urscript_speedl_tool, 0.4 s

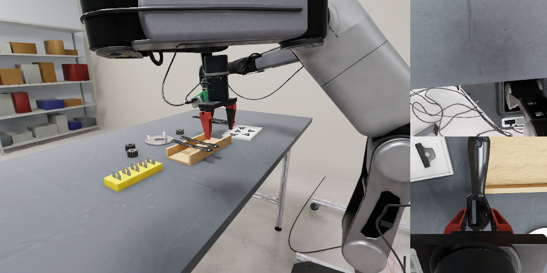R 21 251 1096, 1 100 -2, -60 -1 -80, 35. L 44 169 596, 9 100 1, 64 -7 77, 98. Camera 353, 0 30 95, 100 0 0

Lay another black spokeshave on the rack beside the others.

speedl(in_tool([0.122, 0.214, 0.023, 0.03, -0.01, 0.02]), a=5) # right
rq_move(193) # right
speedl(in_tool([0.000, 0.000, 0.000, 0.00, 0.00, 0.00]), a=5) # left
rq_move(0) # left
